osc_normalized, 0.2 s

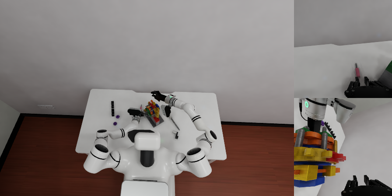R 526 -20 253, 55 73 -40, 32 26 91, 23. L 479 90 43, 76 -8 -65, -11 -99 0, 19. Camera -157 -18 1373, 50 3 -87, 4 -100 -2

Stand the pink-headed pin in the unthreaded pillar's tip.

[0.000, 0.000, 0.000, 0.000, 0.000, 0.000, 0.25, 0.069, -0.006, -0.062, 0.000, 0.000, 0.000, 0.41]
